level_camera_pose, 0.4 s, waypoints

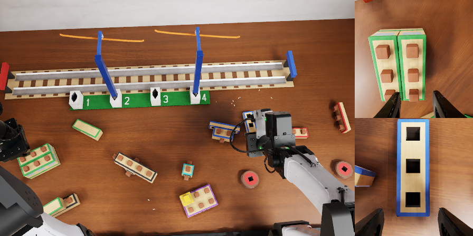R 239 869 282, -8 87 48, 99 0 15, 51. L -432 796 228, 0 100 -1, -48 1 88, 31. Camera 899, 0 93 37, 100 0 0
R560717321492587548599500515051 L392699307500600499452501588031

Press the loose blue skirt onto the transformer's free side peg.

R561723321495589545599500512050
